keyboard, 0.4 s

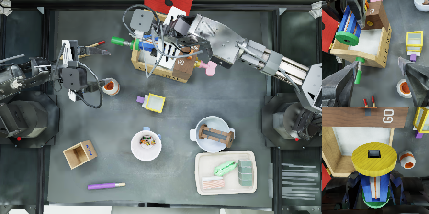R -12 698 223, -41 90 13, -27 1 -96, 38. L -147 667 151, 80 56 22, 0 36 -93, 63. Camera 910, 0 100 6, 100 0 0

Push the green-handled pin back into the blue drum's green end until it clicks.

R> f1 x18 L> a13 f14 w23 k5 e3 l8
